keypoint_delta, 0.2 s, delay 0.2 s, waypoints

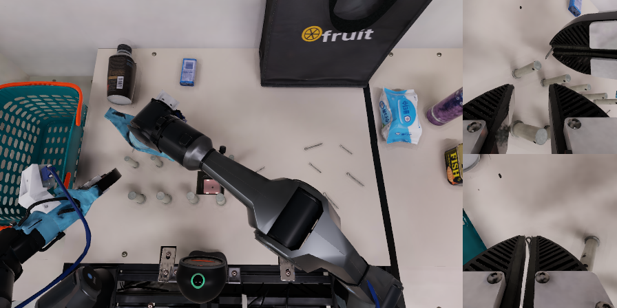R -227 617 219, -42 88 21, 77 47 -43, 5. L -276 596 126, 36 64 68, 79 -60 15, 32. Camera 691, -1 96 29, 100 1 0

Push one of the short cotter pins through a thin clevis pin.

R499494499501500500494497505 L500500501505497499498503498
